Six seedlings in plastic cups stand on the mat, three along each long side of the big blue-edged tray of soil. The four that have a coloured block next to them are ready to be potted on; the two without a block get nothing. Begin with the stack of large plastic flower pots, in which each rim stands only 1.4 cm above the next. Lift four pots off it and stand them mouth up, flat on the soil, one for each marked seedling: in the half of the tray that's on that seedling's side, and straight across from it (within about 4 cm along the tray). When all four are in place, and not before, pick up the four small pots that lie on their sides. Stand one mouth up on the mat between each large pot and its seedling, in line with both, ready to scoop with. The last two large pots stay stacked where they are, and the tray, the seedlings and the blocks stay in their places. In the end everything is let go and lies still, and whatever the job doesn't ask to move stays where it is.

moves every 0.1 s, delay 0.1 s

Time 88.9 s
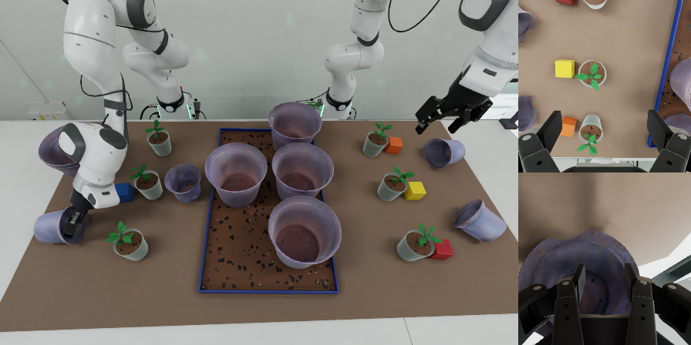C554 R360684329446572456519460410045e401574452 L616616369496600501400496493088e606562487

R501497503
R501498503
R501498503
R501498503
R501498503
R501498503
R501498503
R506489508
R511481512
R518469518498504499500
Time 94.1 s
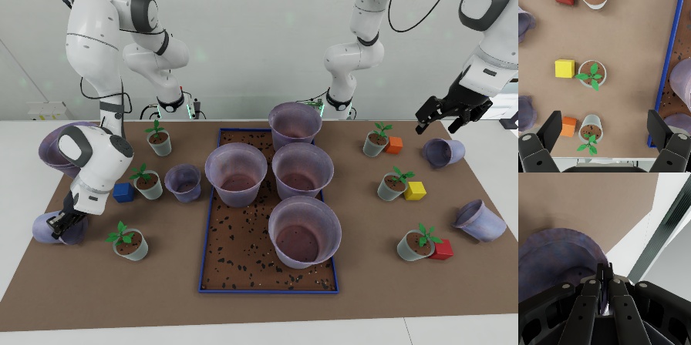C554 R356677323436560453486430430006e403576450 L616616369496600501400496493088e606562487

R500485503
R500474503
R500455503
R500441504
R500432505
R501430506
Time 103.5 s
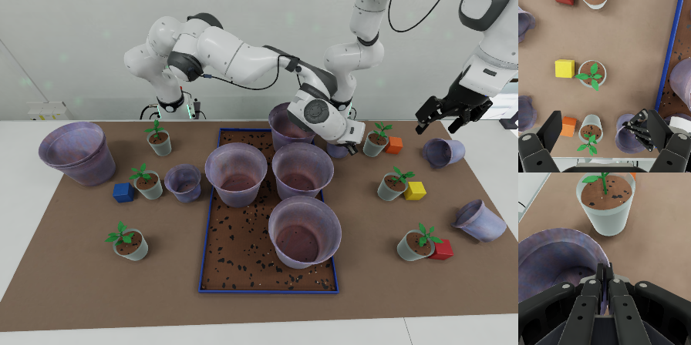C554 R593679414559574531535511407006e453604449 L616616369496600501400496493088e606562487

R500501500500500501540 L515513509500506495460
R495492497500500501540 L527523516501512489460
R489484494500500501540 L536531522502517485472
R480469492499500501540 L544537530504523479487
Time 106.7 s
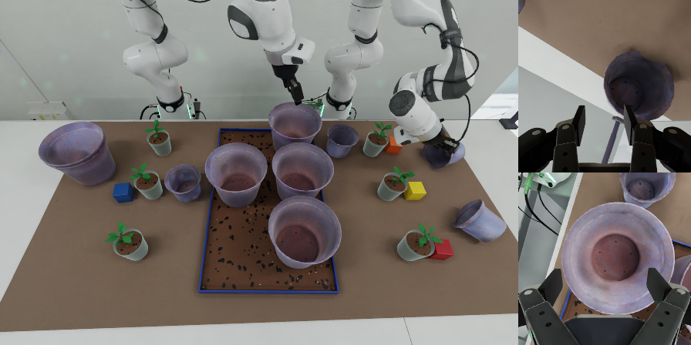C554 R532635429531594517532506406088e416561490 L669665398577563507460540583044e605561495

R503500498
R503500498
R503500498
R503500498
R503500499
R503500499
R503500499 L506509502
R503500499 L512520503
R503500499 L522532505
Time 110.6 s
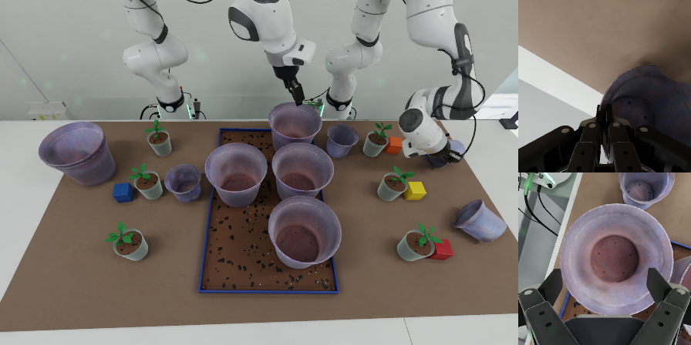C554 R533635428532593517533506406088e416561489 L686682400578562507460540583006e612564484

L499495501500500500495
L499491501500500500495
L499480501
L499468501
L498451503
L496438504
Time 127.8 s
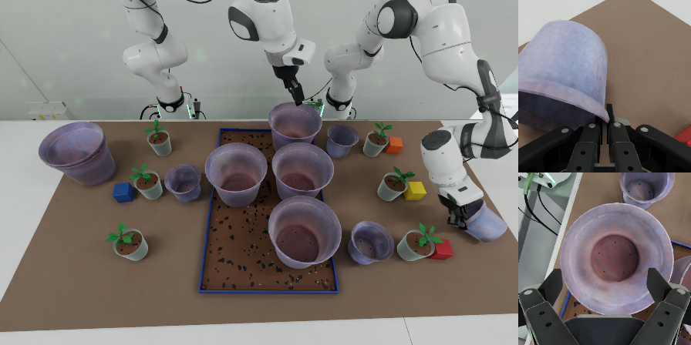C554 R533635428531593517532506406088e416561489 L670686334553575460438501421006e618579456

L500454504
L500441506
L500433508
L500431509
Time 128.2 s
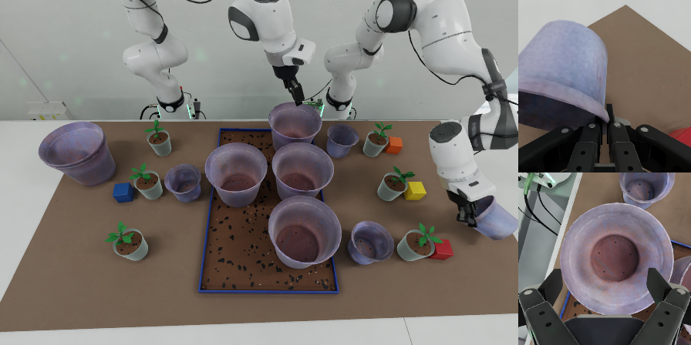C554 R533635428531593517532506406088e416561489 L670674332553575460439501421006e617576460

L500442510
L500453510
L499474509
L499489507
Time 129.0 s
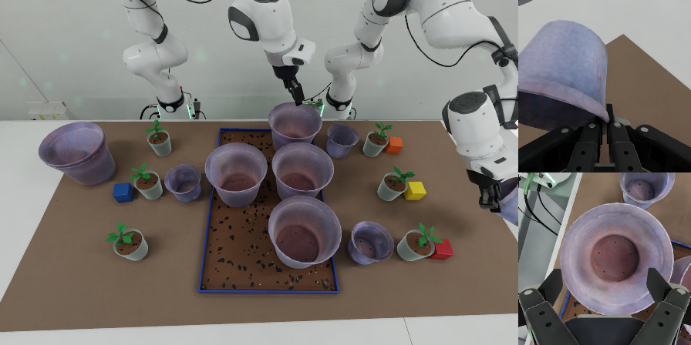C554 R533635428531593517532506406088e416561489 L670654333554574460439501421006e615570468

L500502505
L500501504
L499501503
L498500503
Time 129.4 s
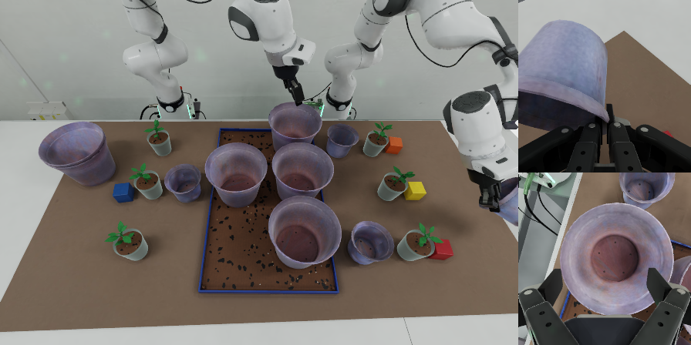C554 R533635428531593517532506406088e416561489 L671655334553575461439502421006e615570469

L498500502
L499499502
L500498502
L500498502
L500498502
hold
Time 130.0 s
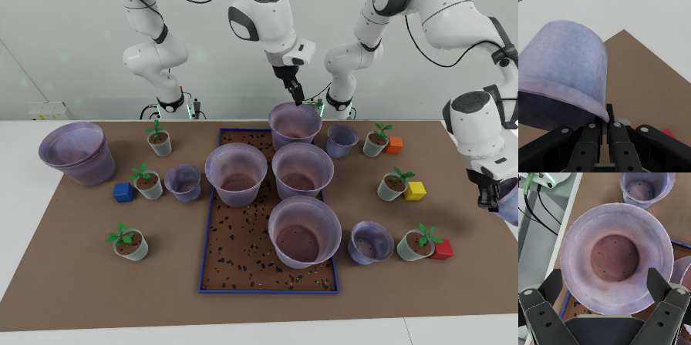C554 R533635428531593517532506406088e416561489 L670655334553575461438502421006e615570469

hold
hold
hold
hold
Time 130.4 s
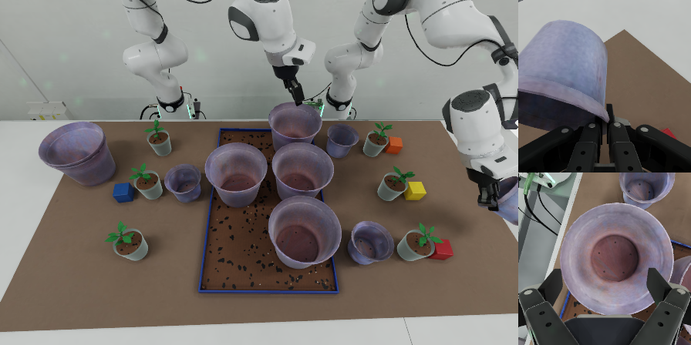C554 R533635428531593517532506406088e416561489 L670654334553575461438502421006e615570469

hold
L497491500501500501494
L494481501502499503494
L489465503505499505494
L484453503506500506494
L476445504508500508494
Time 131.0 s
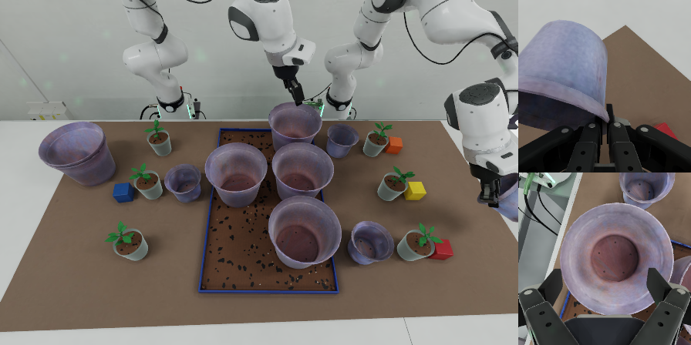C554 R533635428531593517532506406088e416561489 L668650336549579464439502421006e614569471

L469444505509500510494
L461450507511499512494
L456457507512499513494
L450467507513499514494
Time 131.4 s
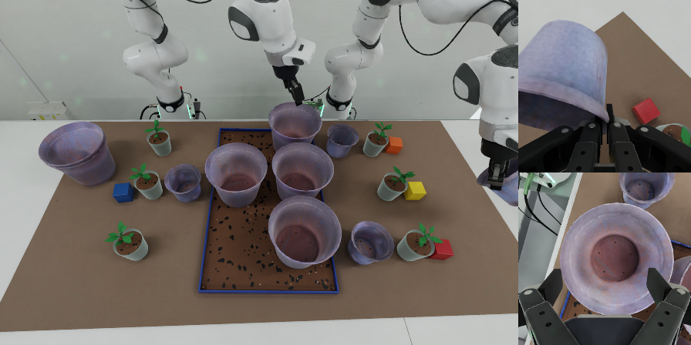C554 R533635428531593517532506406088e416561489 L658634341540588474440504420006e611566476

L446475506513499514494
L442482507514499515494
L440487506514499516494
L436493505516498518494
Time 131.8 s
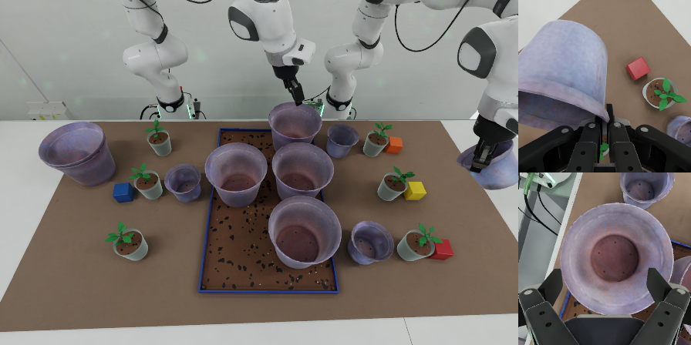C554 R533635428531593517532506406088e416561489 L639625348526596488440507420006e609566476

L434498504517498519494
L428504504519497521494
L422507505520496523494
L418514505521495523494
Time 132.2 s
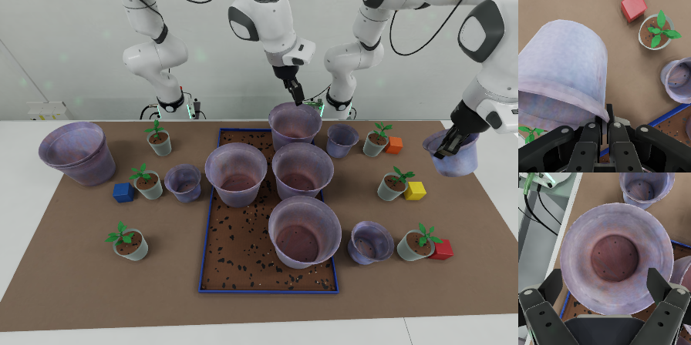C554 R533635428531593517532506406088e416561489 L616622357505600508438509422006e608569470

L417520506521494523494
L422534506521494522494
L428546506521494521494
L447562503520494519494
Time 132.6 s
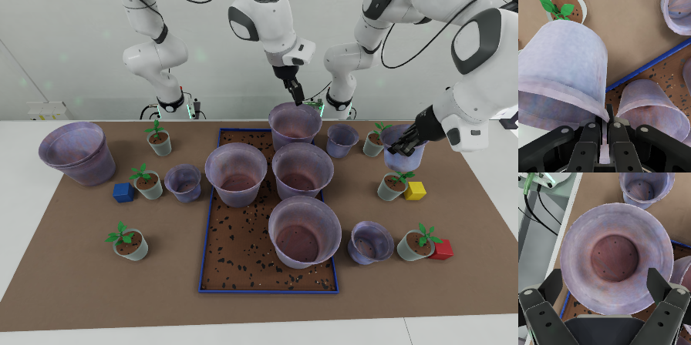C554 R533635428531593517532506406088e416561489 L590627364479593529436510424006e608574461

L462574500519494517494
L480579498517494514494
L491580494514494512494
L499571492509495509494
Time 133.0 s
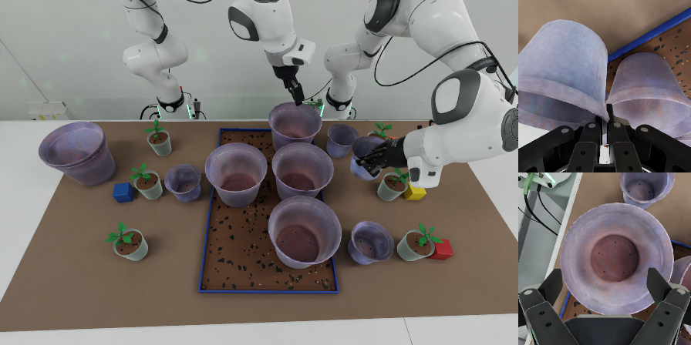C554 R533635428531593517532506406088e416561489 L577646367463581546436513425006e610580453

L502561491506496506494
L503549491503497503494
L502540492501497501494
L501533492
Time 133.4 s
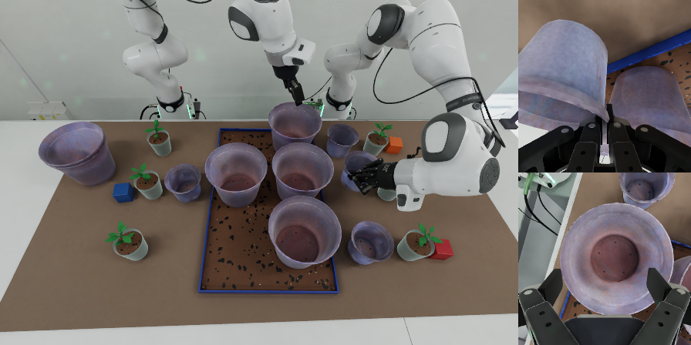C554 R533635428531593517532506406088e416561489 L577663367456574551436514425006e612586448

L501530492
L502527492
L503526492
L503526492
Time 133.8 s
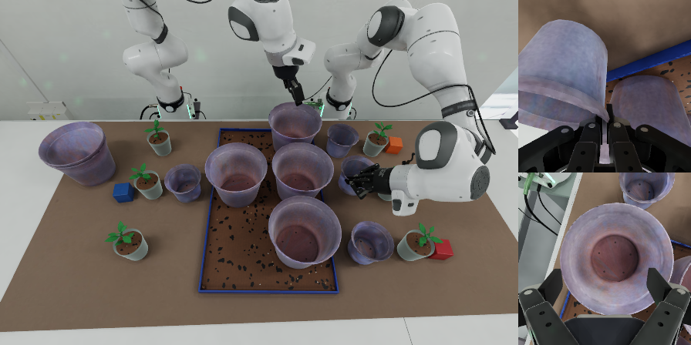C554 R533635428531593517532506406088e416561489 L576668367456574551436514424006e612587447

L503525492
L504524492
L504523492
L504521492
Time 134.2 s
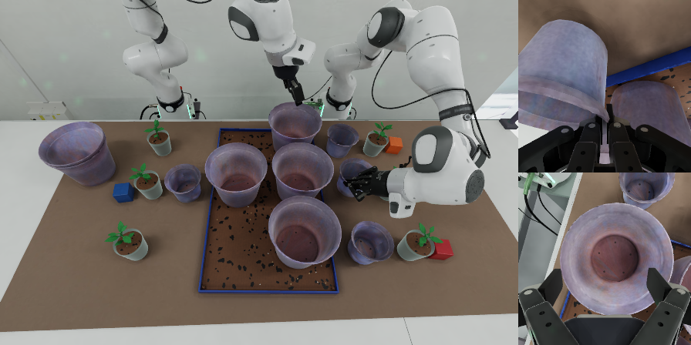C554 R533635428531593517532506406088e416561489 L576672367455574551436513424006e612587446

L504521492
L504520492
L504520492
L505519492
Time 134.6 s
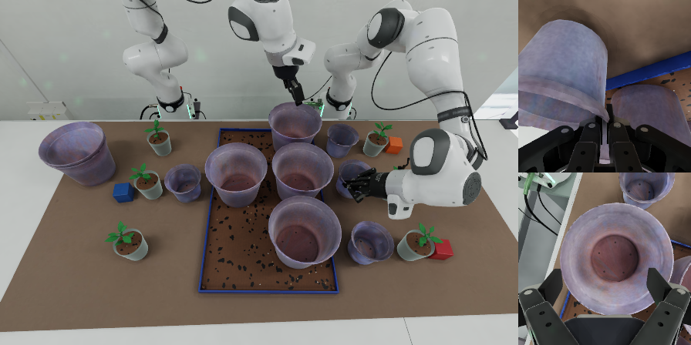C554 R533635428531593517532506406088e416561489 L576674367455574551436513424006e612588446

L505519492
L505517492
L505516492
L505515492
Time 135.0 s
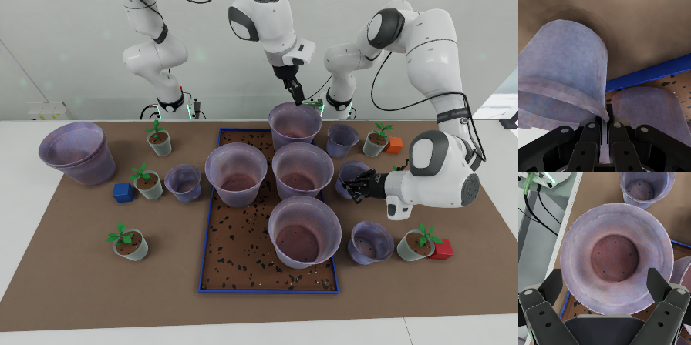C554 R533635428531593517532506406088e416561489 L576675367455574551436513424006e613588446

L505515492
L504514493
L502510495
L501505496
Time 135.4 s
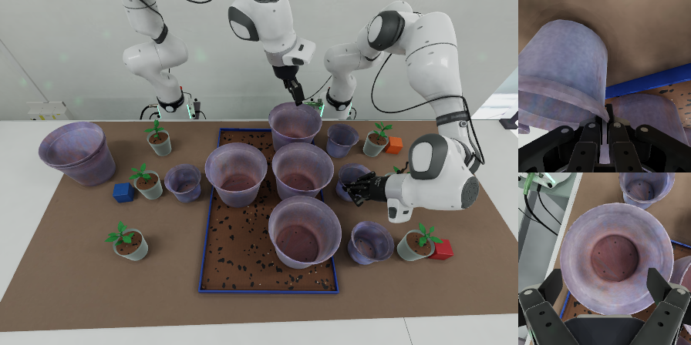C554 R533635428531593517532506406088e416561489 L577678366455574550437513423006e613589445

L500500497
L501499497
L501499498
hold
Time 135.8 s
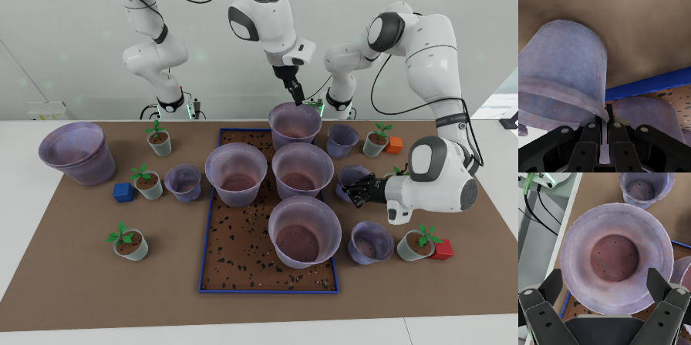C554 R533635428531593517532506406088e416561489 L577679365454574549438513423006e613590444

hold
hold
hold
hold
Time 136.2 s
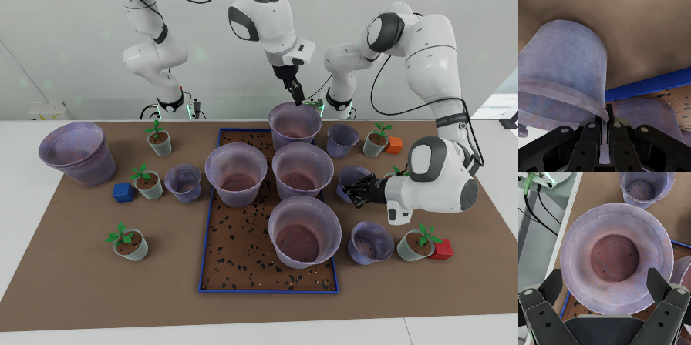C554 R533635428531593517532506406088e416561489 L577679365455575549437513423006e613590444

hold
L500499501501500500540
L500500501501500500540
L504492497501500500540
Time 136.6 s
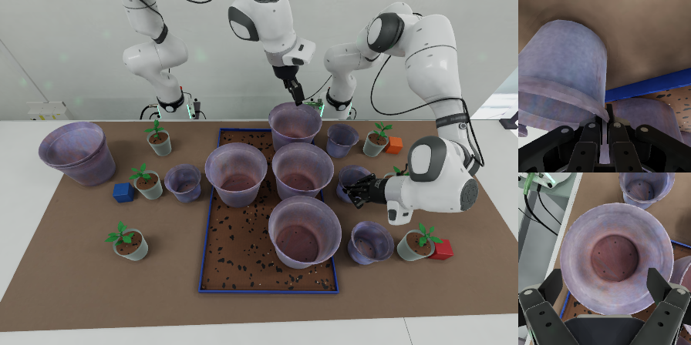C554 R533635428531593517532506406088e416561489 L577679365455575549438514423006e613590444

L507485492500500500540
L512472487500500500540
L514464483500500500540
L514454484500500500534
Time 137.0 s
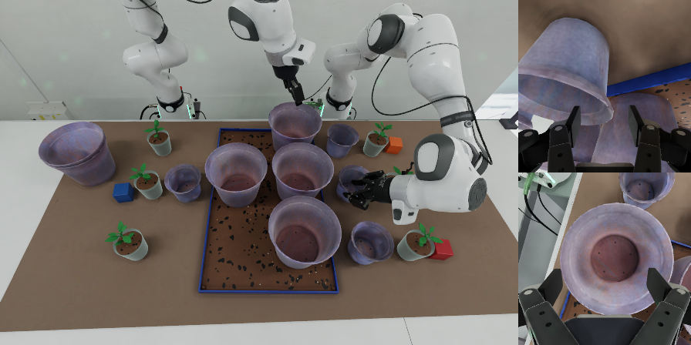C554 R533635428531593517532506406088e416561489 L579674363456574550438515423060e613591443

L512449485499500501522
L508448488499500501510
L504449492
L502453494
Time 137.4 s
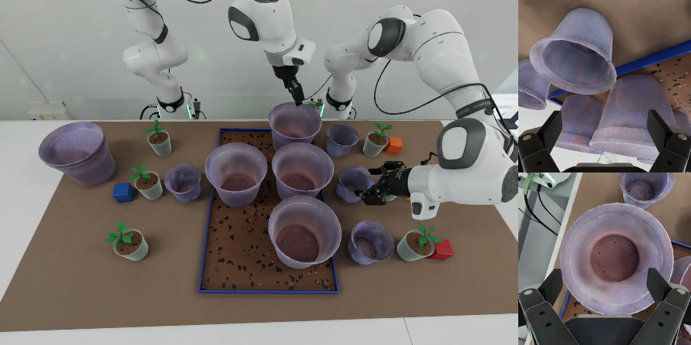C554 R533635428531593517532506406088e416561489 L582660360456575550438515423088e613592442

L499458495
L497465495
L495471495
L493482495500500503500
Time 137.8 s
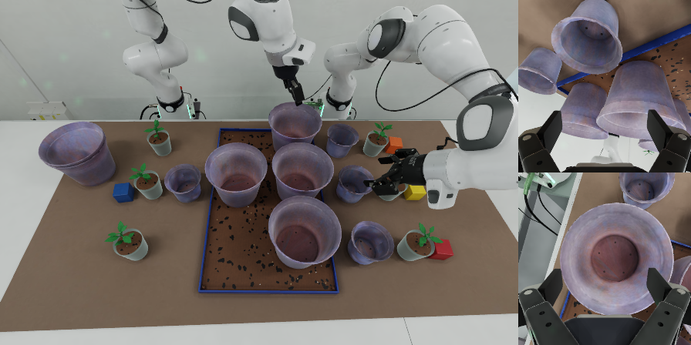C554 R533635428531593517532506406088e416561489 L584645360458576550438516423088e613593442

L493490495500500503500
L493496496500499504500
L494498497500499504500
L494498498500499504500
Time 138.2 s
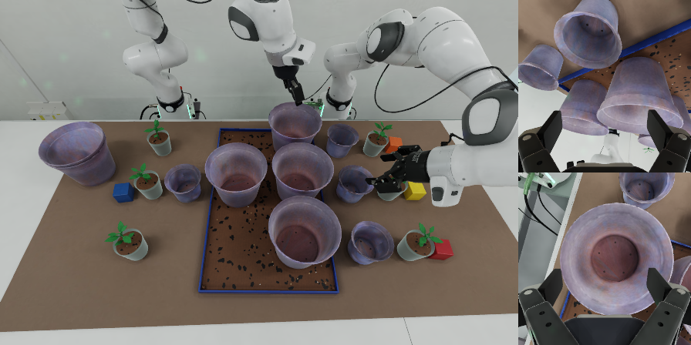C554 R533635428531593517532506406088e416561489 L584643359458576550438516423088e613595440

L494496498500499504500
L495496498500499504500
L497497499
L499498499
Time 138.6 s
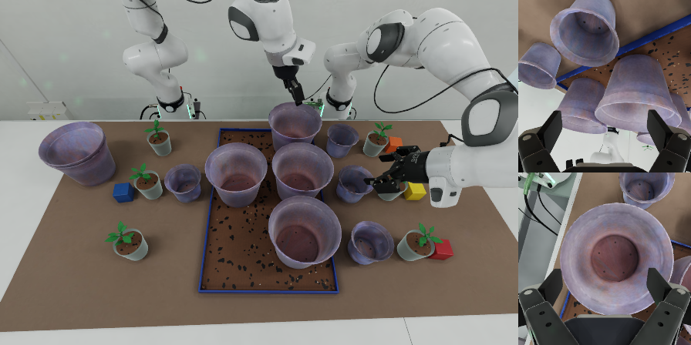C554 R533635428531593517532506406088e416561489 L583642359457575550438515423088e613595440

hold
hold
hold
hold
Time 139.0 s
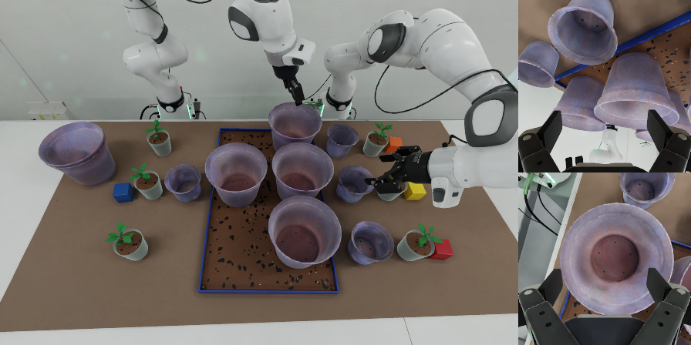C554 R533635428531593517532506406088e416561489 L583642359455574550438514423088e614596440

hold
hold
hold
hold
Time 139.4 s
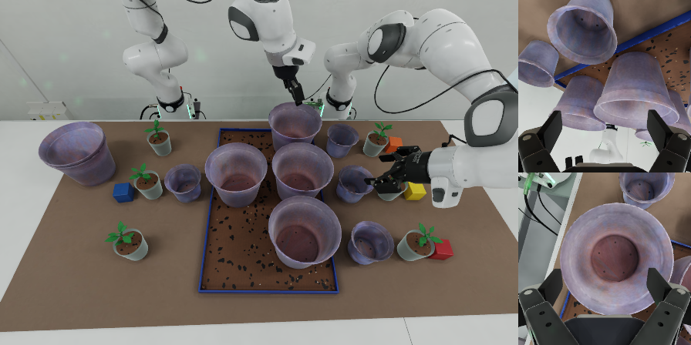C554 R533635428531593517532506406088e416561489 L583642359455574550438514423088e614596440

hold
hold
hold
hold
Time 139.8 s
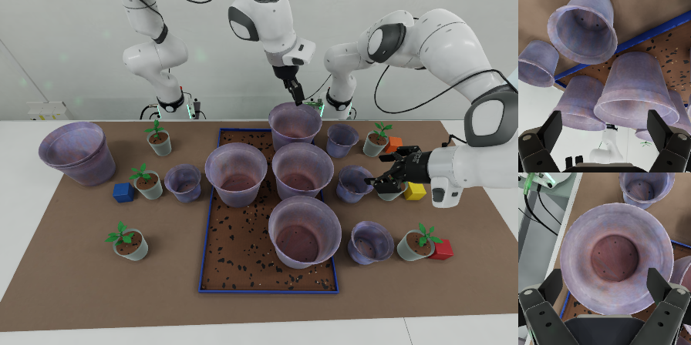C554 R533635428531593517532506406088e416561489 L583642359455574550438514423088e614596440

hold
hold
hold
hold
